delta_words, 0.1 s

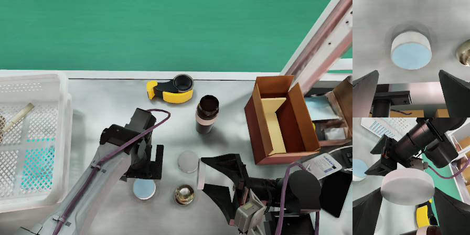R 69 543 108, -99 0 11, 7 -76 65, 72. L -105 698 131, 2 100 2, 100 -2 -4, 87. Camera 786, 0 90 43, 100 0 0

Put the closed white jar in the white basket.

R right 0 tipaway 0 close 41 L left 3 down 10 near 8 tipnear 2 tipleft 1 close 1
